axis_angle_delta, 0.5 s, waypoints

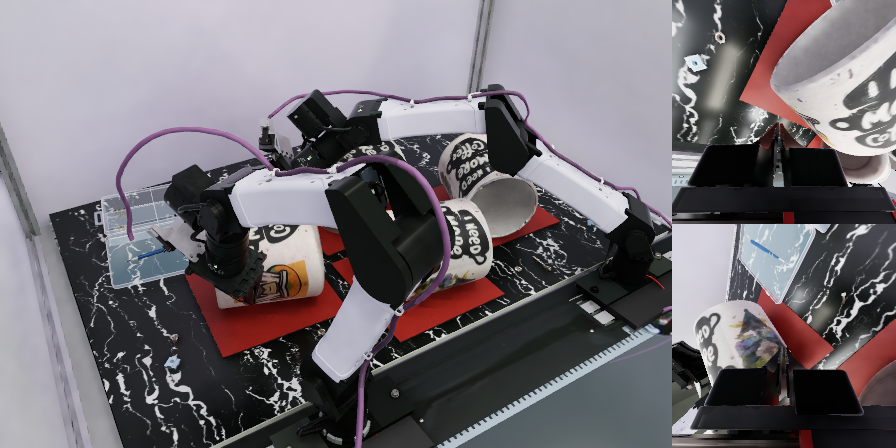R 407 201 89, 22 74 -64, 44 -66 -61, 0. L 234 343 98, 42 -8 -91, 47 -84 29, 0. Camera -424 576 752, 69 -41 -60, -52 -85 0

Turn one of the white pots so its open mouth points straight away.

right position: 0.1 0.1 0.3; rotation: 0.70 -0.72 0.00 0.5
left position: 0.7 0.0 -0.3; rotation: -0.62 -0.21 0.76 1.1
